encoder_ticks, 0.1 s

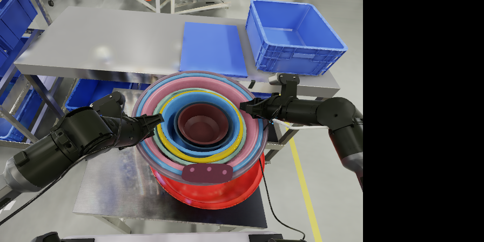R joints -3 73 -72 34 53 -24, 350 -220 290, 66 42 -62, -30 91 29, 39. L joints -49 75 -78 18 65 -73, 264 92 276, 55 -20 -81, -24 89 -38, 37. Camera -14 8 701, 60 -4 -80, -1 -100 4
2018,2874,1234,2435,2648,1774,39,1491,2903,1164,2251,2788,1220,37

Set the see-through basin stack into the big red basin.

2006,2920,1244,2474,2641,1751,0,1484,2924,1172,2294,2768,1201,0
